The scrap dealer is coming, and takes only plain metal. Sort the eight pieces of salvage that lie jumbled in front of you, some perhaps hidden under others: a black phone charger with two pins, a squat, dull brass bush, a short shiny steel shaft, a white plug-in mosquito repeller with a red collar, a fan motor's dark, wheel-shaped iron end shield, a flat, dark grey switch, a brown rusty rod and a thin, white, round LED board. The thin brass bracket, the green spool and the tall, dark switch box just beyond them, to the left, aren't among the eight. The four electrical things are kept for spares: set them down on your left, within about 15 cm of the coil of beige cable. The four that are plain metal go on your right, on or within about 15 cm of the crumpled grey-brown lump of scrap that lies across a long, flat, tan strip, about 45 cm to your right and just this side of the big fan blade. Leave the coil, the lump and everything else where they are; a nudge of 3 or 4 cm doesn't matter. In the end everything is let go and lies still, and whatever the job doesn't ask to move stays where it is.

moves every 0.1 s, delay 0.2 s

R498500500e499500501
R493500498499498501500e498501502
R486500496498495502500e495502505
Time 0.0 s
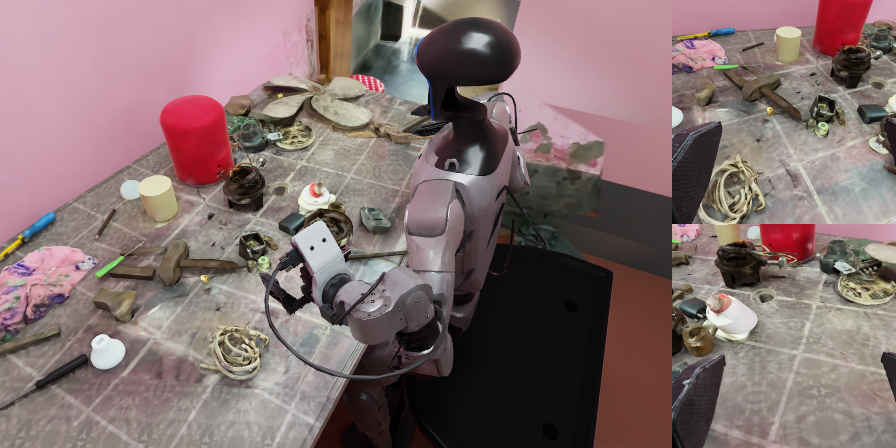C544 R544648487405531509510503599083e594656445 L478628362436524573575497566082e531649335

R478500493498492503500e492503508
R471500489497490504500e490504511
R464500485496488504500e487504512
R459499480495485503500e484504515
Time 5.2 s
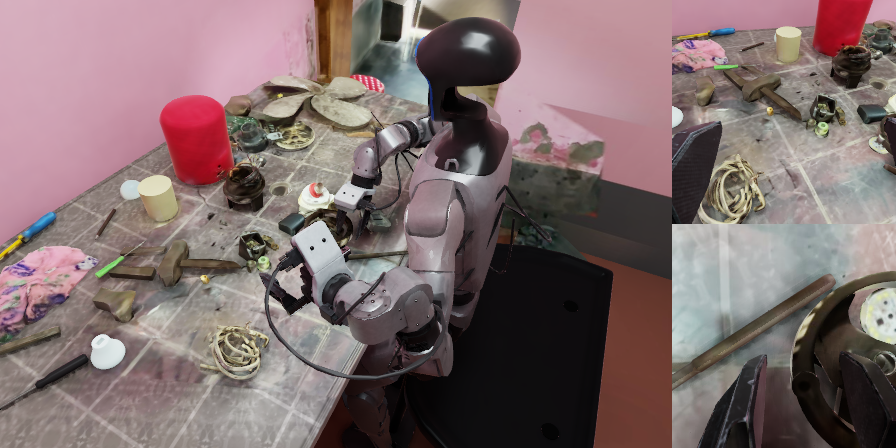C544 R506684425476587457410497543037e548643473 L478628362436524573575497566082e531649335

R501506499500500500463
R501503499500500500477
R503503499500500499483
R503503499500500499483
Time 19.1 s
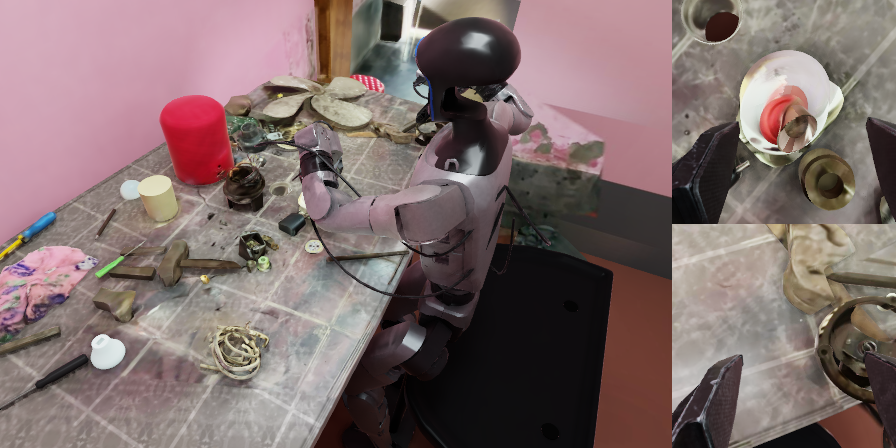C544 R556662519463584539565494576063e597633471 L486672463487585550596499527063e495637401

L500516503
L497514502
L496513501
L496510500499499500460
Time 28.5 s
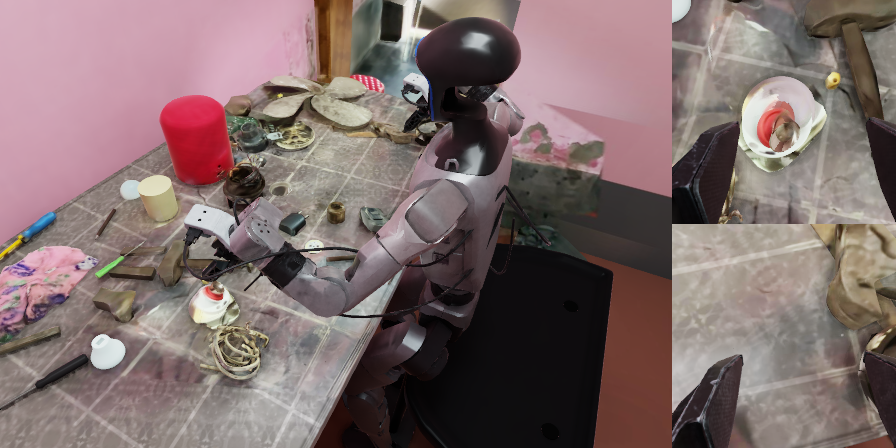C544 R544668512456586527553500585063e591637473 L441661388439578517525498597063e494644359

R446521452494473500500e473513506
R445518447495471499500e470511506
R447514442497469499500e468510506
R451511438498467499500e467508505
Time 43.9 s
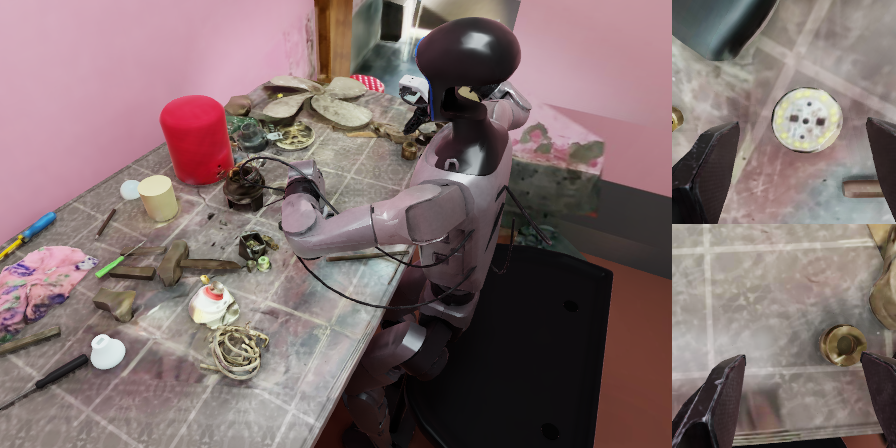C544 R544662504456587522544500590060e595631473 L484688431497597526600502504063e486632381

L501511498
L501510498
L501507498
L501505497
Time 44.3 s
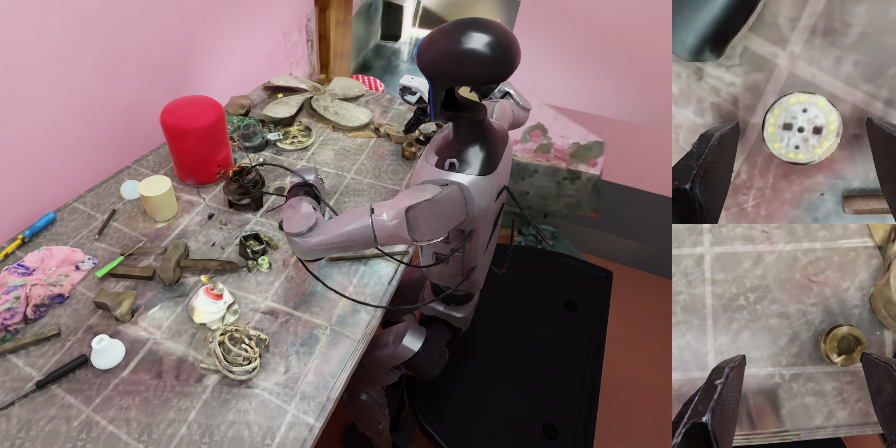C544 R544662504456587522544500590060e595631473 L484691431498597526600501504063e486633381

L501504497499500500460
L502503497499500500460
L501503496499500500460
L503503496498500499460
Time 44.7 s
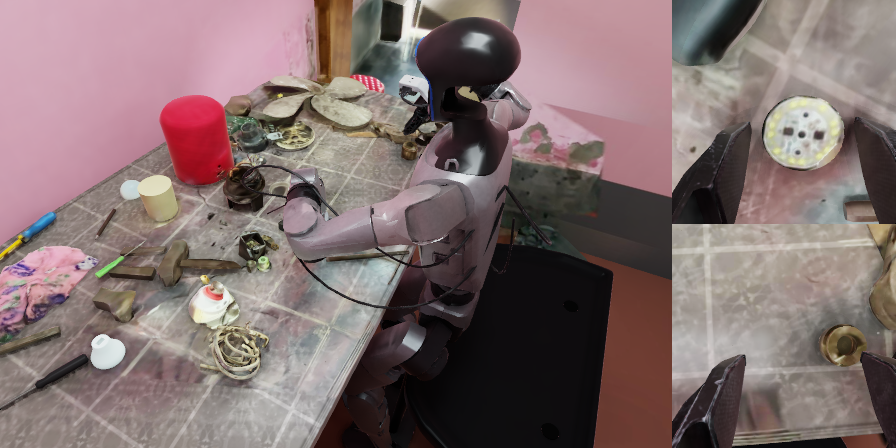C544 R544662504456587522544500590060e595631473 L484692432498596527600501504043e487634381

L502503497498500499460
L502503497498500499460
L502498498
L501492499
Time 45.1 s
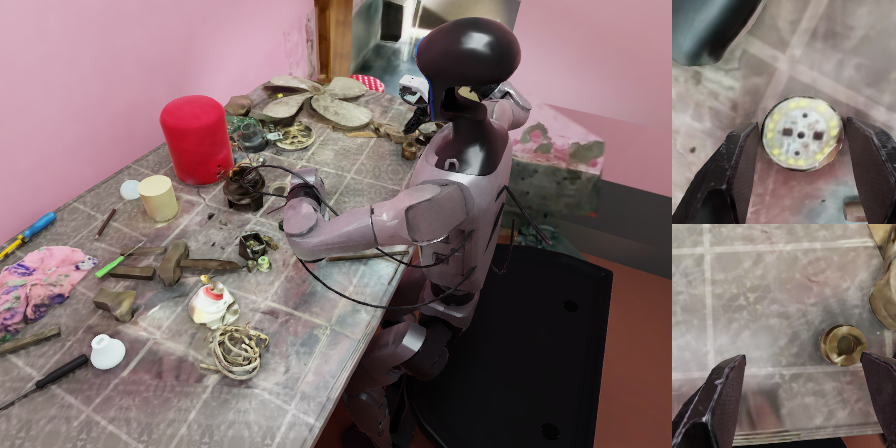C544 R544662504456587522544500590060e595631473 L484692432498596527600501504043e486633381

L502483499
L500475502
L499461496504500500490e493474487
L499452488506500500490e493468476
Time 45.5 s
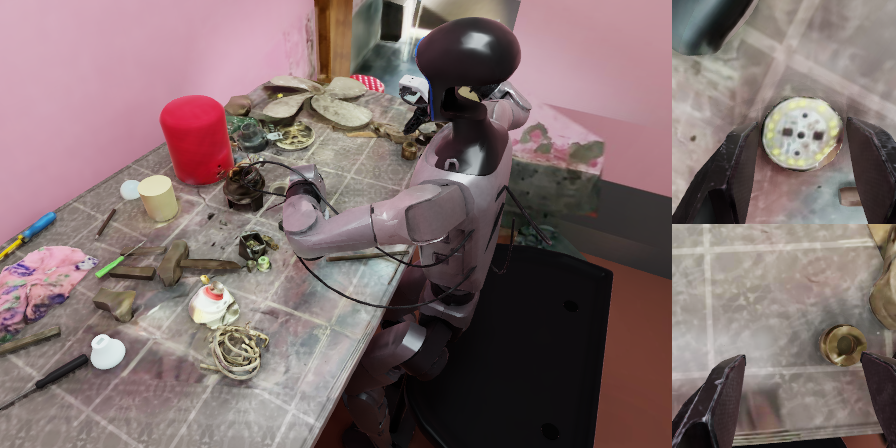C544 R544662504456587522544500590060e595631473 L484688431498597524600501504043e486630380

L500448476511500500490
L505449470514502499490
L502448468516502500490
L504449471516503500490
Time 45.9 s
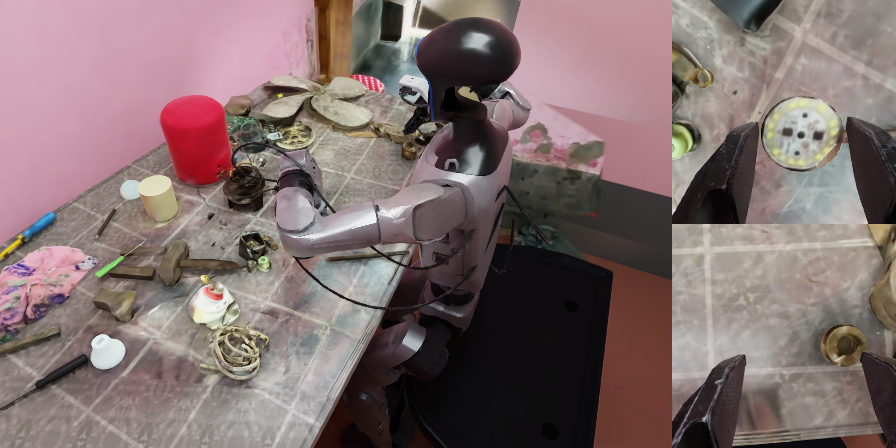C544 R544662504456587522544500590060e595631473 L481672422495594533600503507043e486621369

L502459479513503501490
L499467485511502502490
L500482495507502501490e512488484
L498491499504501501490
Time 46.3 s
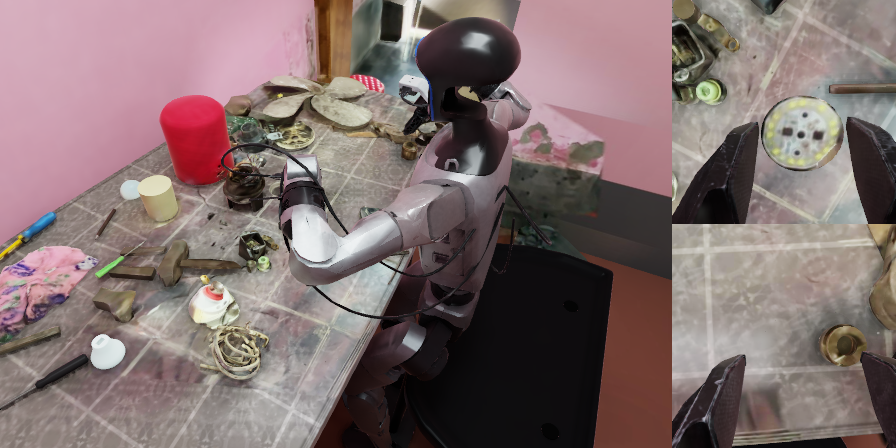C544 R544662504456587522544500590060e595631473 L482657412497588547600501505043e491615352

L500497503
hold
L498499501
L498498501
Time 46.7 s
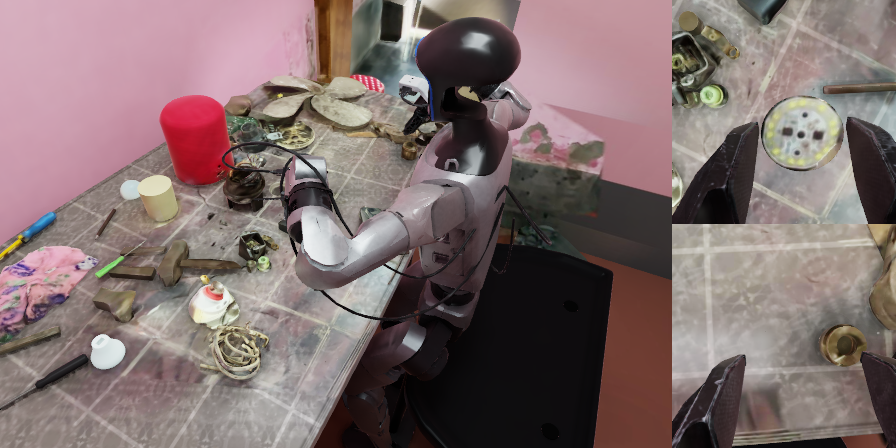C544 R544662504456587522544500590060e595631473 L482655411497587549600501503043e493613349

L498499501
L498499500
L498499500
hold
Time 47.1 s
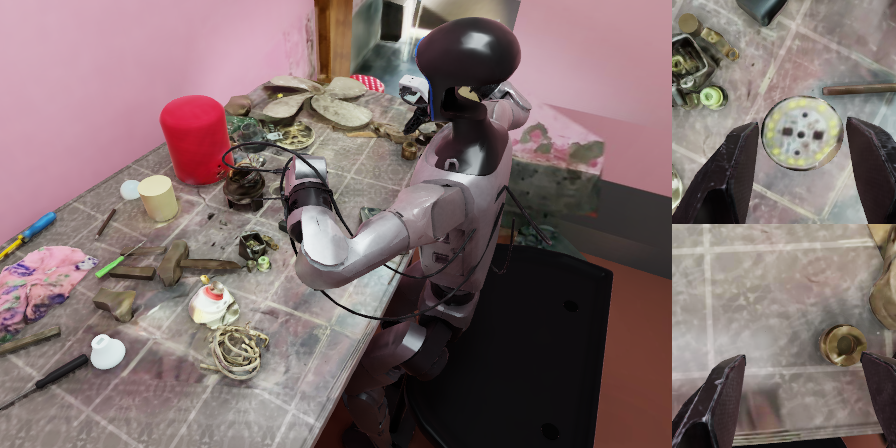C544 R544662504456587522544500590060e595631473 L482655411497587550600501504043e494612349

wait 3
L499503498500497499490e501500498
L496511491500492495490e505501493
L493523480499483489490e512502486
L489534467499475485490e518501480
L487541454498467485490e523498478
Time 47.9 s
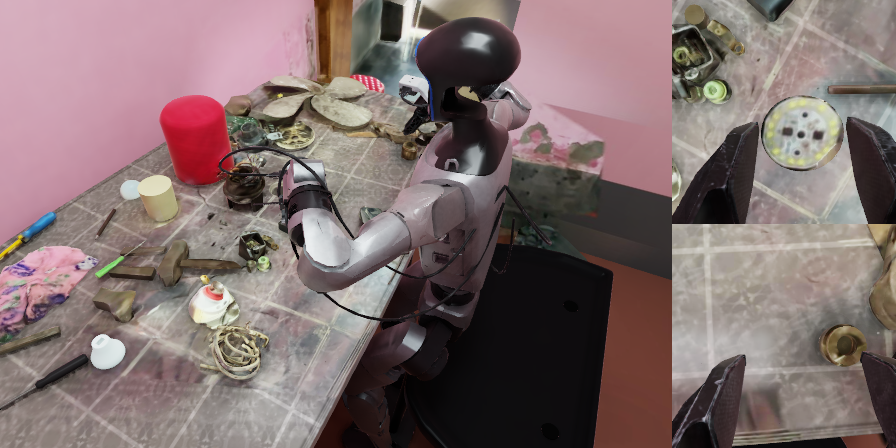C544 R544662504456587522544500590060e595631473 L480659408497587549599497513043e496612346

L486545439496462487490e528493477
L488544426493459490490e529488481
L491539415490459494490e528484486
L497531409487461497490e526481491
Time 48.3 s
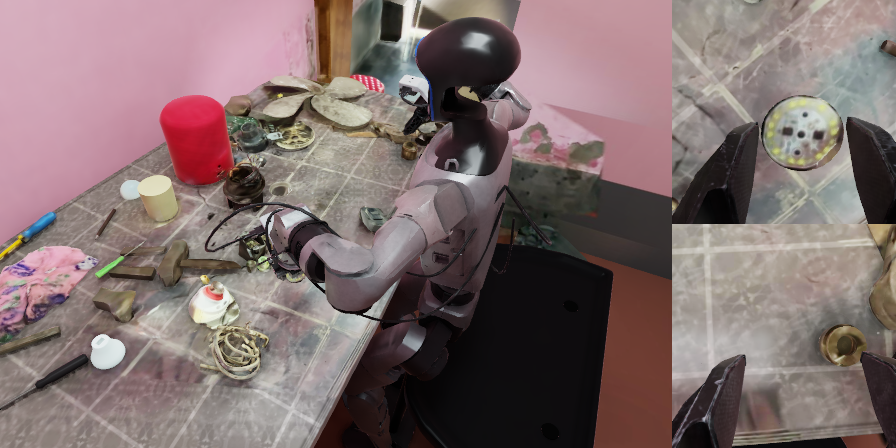C544 R544662504456587522544500590060e595631473 L475674385490591540582485555043e504610339

L503522412485467499490e521481495
L506512426486474501490e516483499
L504505451491483502490e510488500
L503502475496491501490e505494500
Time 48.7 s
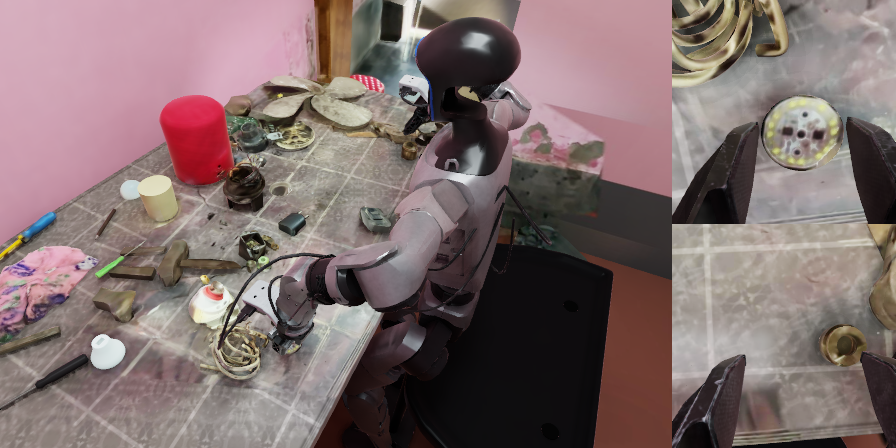C544 R544662504456587522544500590060e595631473 L475682354479596517553497585043e512605336

L503502490498496499490
L505502495
L505502495
L505502496
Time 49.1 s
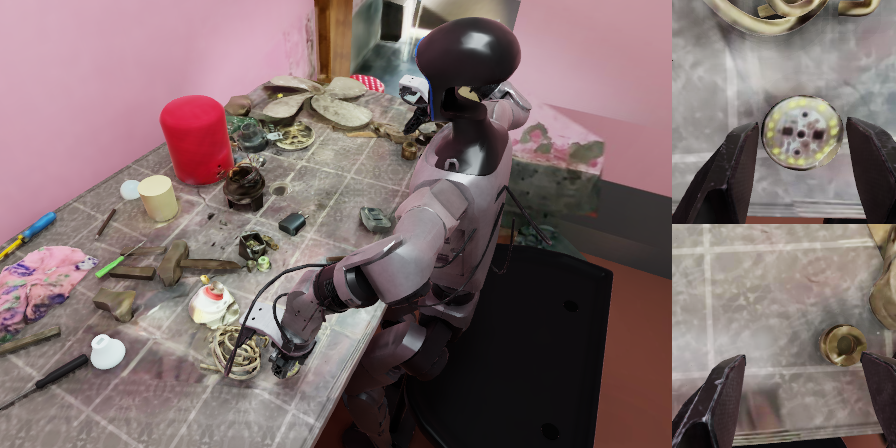C544 R544662504456587522544500590060e595631473 L474682349476596512548501588043e514603336

L505502497
L504502497
L503501498
L503501498
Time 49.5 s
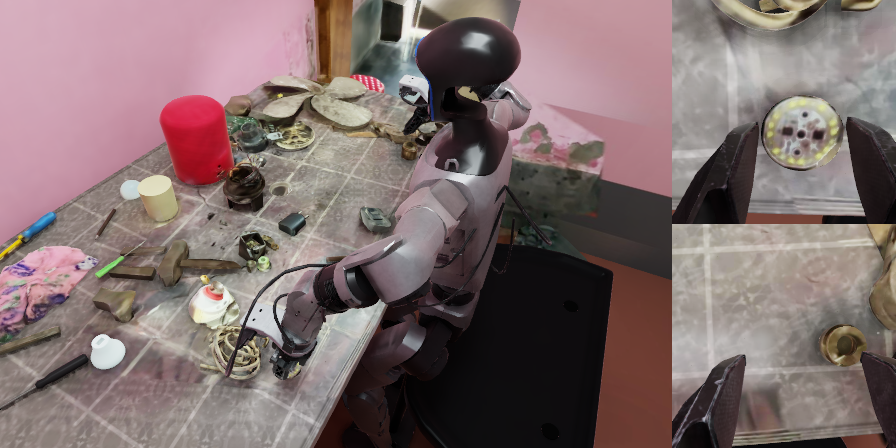C544 R544662504456587522544500590060e595631473 L475682349477597512547500588043e514603336

L502500499
L501500499
hold
L500506501
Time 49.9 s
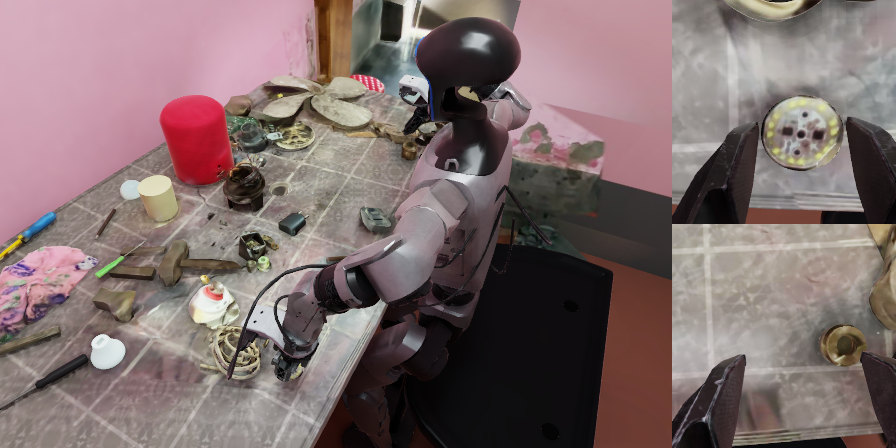C544 R544662504456587522544500590060e595631473 L476683348478597511546501589043e514603336

L500512501
L499517501
L498512499
L497511498
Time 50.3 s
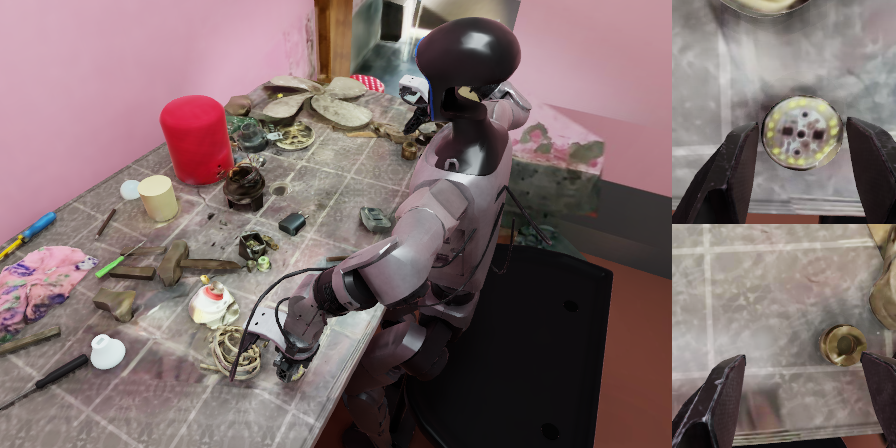C544 R544662504456587522544500590060e595631473 L476685349478597512546499589043e513604336

L498512498
L498513499
L498510499
L498505499500501501518
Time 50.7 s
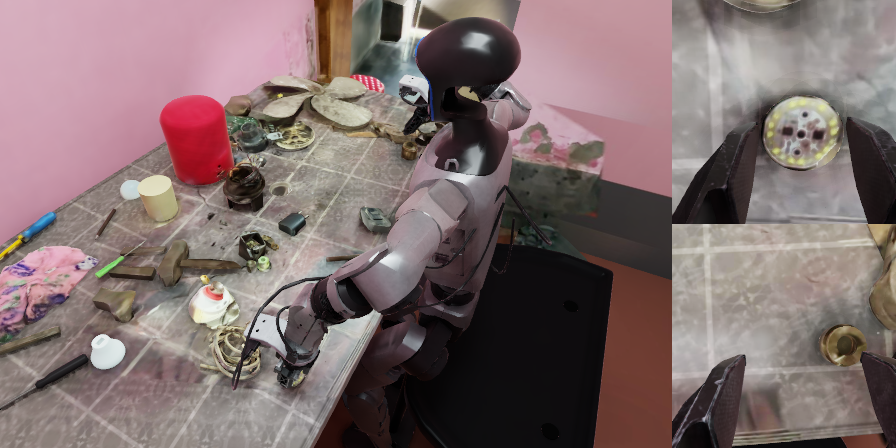C544 R544662504456587522544500590060e595631473 L476690349478597512546499589043e511607336

L499502499500501501518
L499500499500501501516
hold
hold
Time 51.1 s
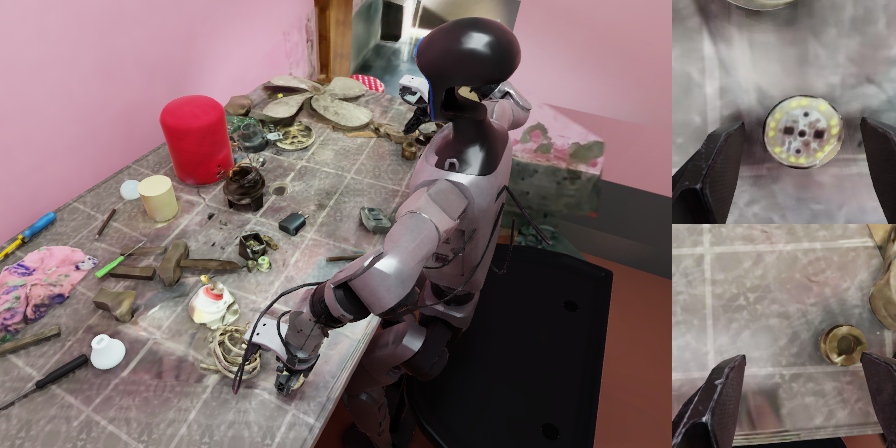C544 R544662504456587522544500590060e595631473 L476691348478597512546500589059e510608336

hold
hold
L501490499
L502480499
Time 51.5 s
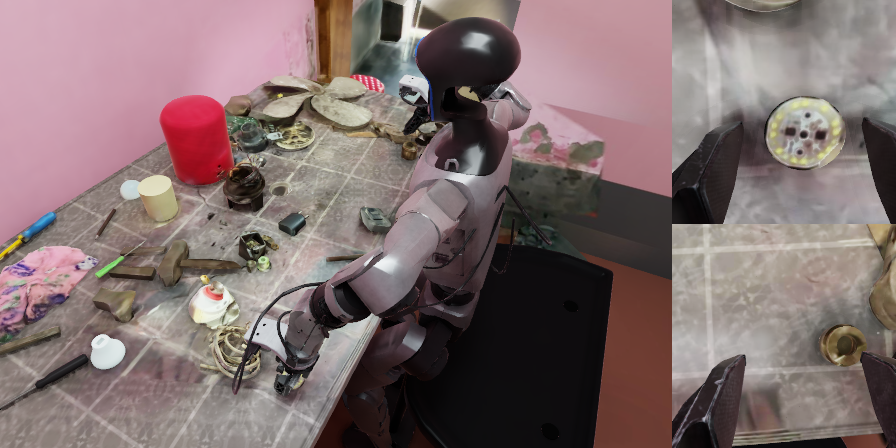C544 R544662504456587522544500590060e595631473 L476691348477597511546500589059e511607336

L504472505502500503500
L505471512505501507500
L507473519508501511500
L503481524510501512500
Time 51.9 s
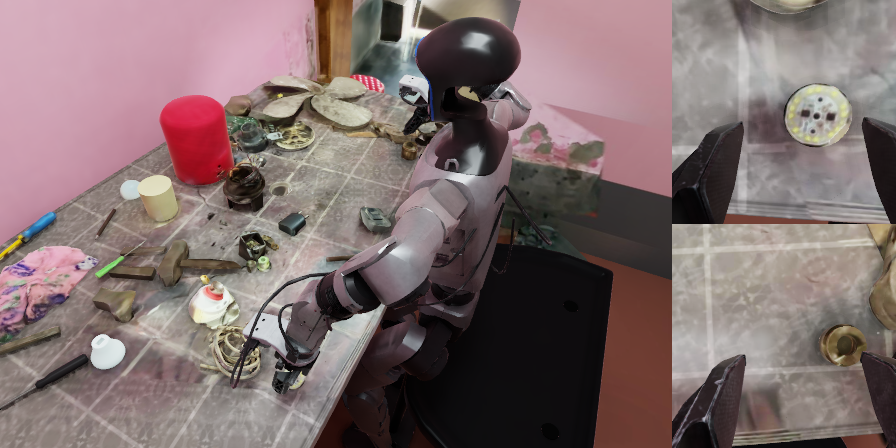C544 R544662504456587522544500590060e595631473 L476683347473596510546504589059e515602336

L502492519508501508500
L500499511504501503500
hold
hold
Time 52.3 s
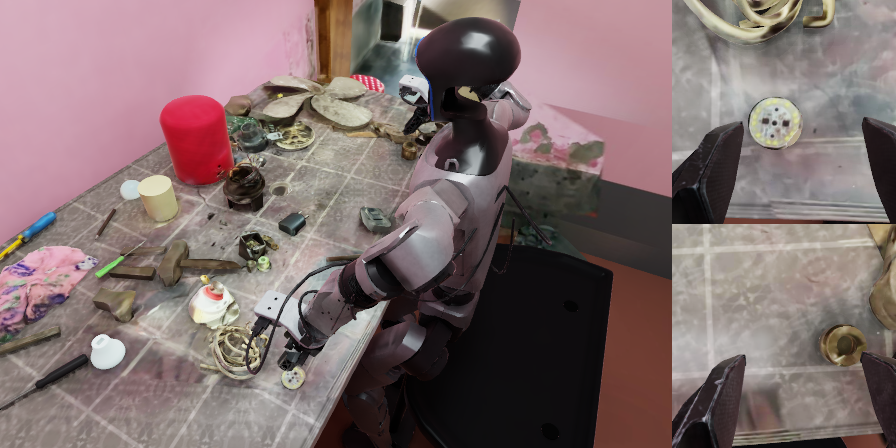C544 R544662504456587522544500590060e595631473 L477678353463591520547499588059e519598337

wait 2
L501500503e500501500
L500502509502503499500e498503499
L500505519505508498500e494508498
L501509530508513497500e489513497
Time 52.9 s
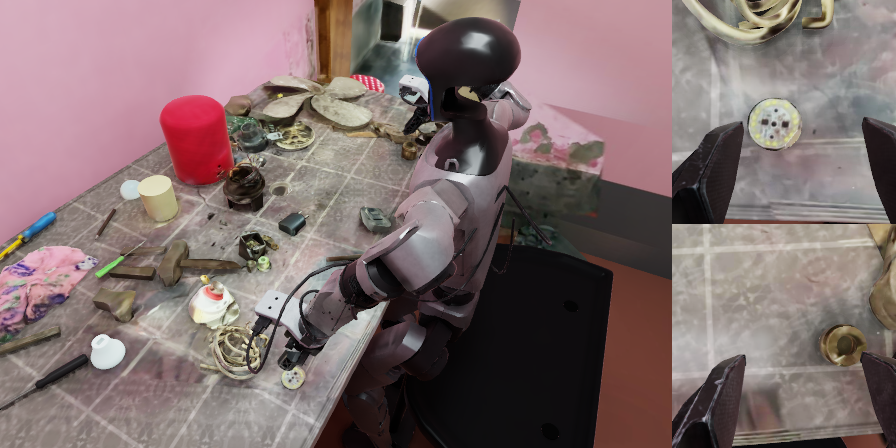C544 R544662504456587522544500590060e595631473 L477678353463591520547500588059e519599336

L502510539510518497500e485517497
L504510546511522497500e482520498
L507509553512526497500e478523500
L510508559512530497500e475525504
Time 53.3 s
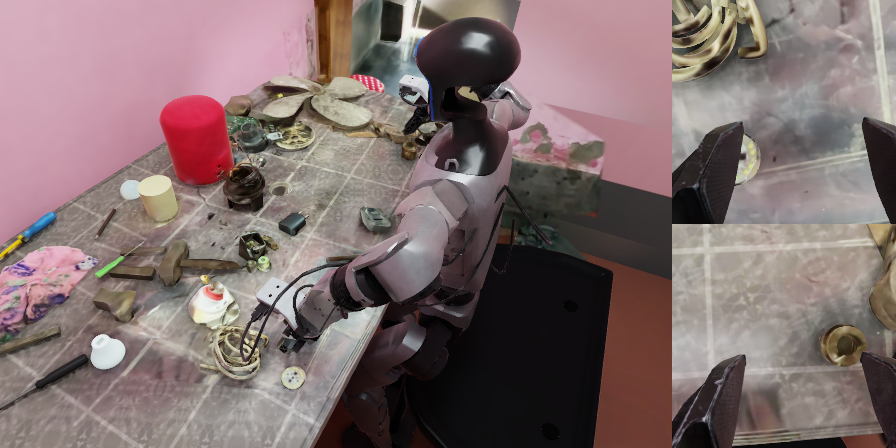C544 R544662504456587522544500590060e595631473 L477681366471589536563489577059e514604336

L513505563512533497500e472527508
L515500567513536498500e469527513
L519496567512539500500e468525519
L524495564510541502500e467523525
